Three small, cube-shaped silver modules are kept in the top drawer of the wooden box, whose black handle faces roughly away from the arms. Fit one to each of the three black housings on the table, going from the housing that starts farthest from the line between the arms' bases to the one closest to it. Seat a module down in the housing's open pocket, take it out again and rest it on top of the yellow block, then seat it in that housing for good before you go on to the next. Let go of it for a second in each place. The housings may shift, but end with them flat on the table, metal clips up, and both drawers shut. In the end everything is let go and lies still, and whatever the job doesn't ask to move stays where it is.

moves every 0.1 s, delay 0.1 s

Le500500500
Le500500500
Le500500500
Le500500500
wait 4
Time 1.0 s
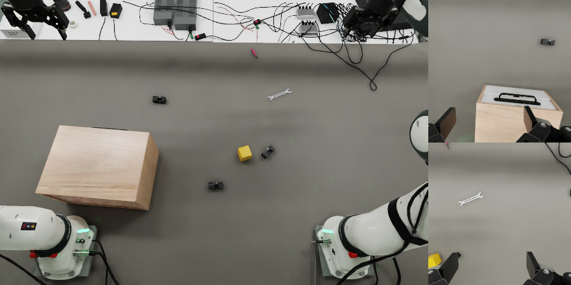C568 R619666420497600497600504505089e622607303 L374651398496599490600504503088e364600288

L504512496498493502460
L508524492497486505460
L512536488495480507460
L514543486495477509460
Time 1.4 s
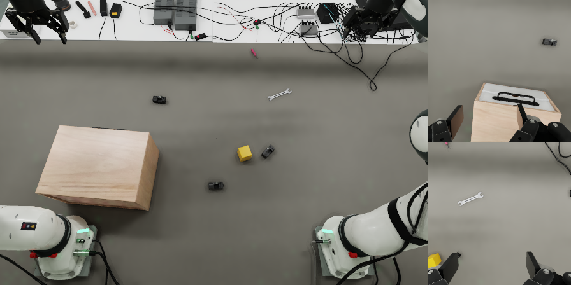C568 R619666420497600497600504505089e622607303 L375654396496599488599506510065e364600288

L513545486495475511472
L511545485495474512482
L510544485495474512493
L509543486495474512500
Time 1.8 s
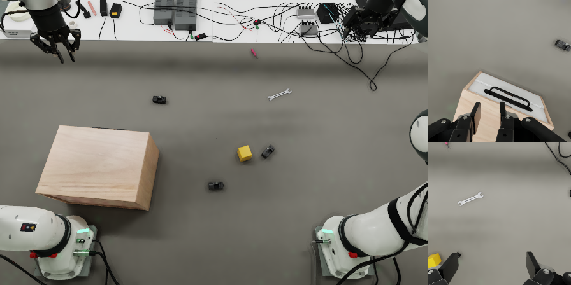C568 R619666420497600497600503505089e622607303 L381668391492597479593515533030e365601289

L509543486495474512500
L509543487495474512500
L509543487495475512500
L510544487495475512500
